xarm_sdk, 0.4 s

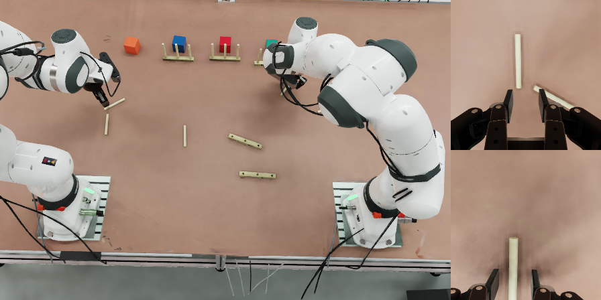R 492 -258 15, 0 0 -100, 58 82 0, 38. L 363 459 74, 0 0 -100, -82 -58 0, 35. Camera -315 0 1169, 40 -1 -91, 2 -100 2
right.set_servo_cartesian([491.5, -258.2, 14.7, 179.9, 0.1, 144.6])
right.set_gripper_position(366)
left.set_servo_cartesian([362.9, 459.2, 74.0, 179.9, -0.1, -54.8])
left.set_gripper_position(342)

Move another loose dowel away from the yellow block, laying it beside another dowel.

right.set_servo_cartesian([491.7, -258.6, 14.9, 179.9, 0.1, 144.5])
right.set_gripper_position(0)
left.set_servo_cartesian([362.8, 459.2, 73.9, 180.0, -0.1, -54.7])
left.set_gripper_position(345)
